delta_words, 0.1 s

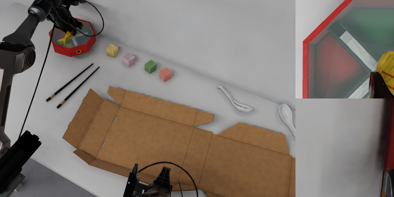R 45 936 391, 20 81 55, 26 -58 77, 4. L -297 894 1012, 13 94 31, 93 0 -38, 24. Camera 984, 0 79 61, 100 0 0

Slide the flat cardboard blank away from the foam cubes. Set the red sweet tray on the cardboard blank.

R right 1 down 3 near 5 tipnear 1 close 4 L right 1 down 1 tipaway 0 close 15
